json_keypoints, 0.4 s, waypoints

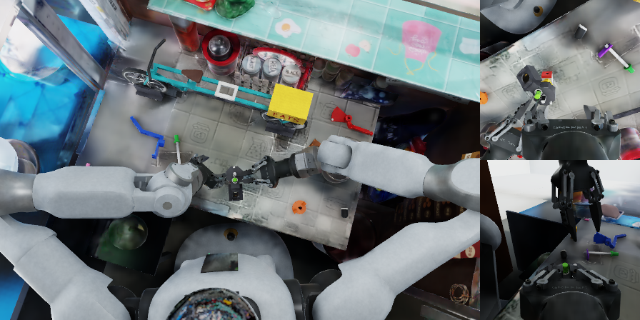R 294 -45 113, -9 89 -45, 99 12 4, 11. L 328 14 154, 30 -30 -91, 71 70 0, 65. Camera 160 -41 1182, 17 -1 -98, -6 -100 0
{"right": {"points": [304.9, -151.8, 166.6, 278.7, -46.8, 112.6, 309.5, -43.1, 113.7]}, "left": {"points": [292.8, 50.3, 262.6, 358.6, 43.9, 153.7, 298.1, -15.7, 153.8]}}

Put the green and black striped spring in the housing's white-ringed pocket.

{"right": {"points": [304.3, -152.0, 160.3, 283.3, -46.6, 106.1, 303.2, -44.2, 106.8]}, "left": {"points": [293.7, 50.6, 262.8, 359.0, 44.2, 153.6, 297.9, -15.8, 154.2]}}
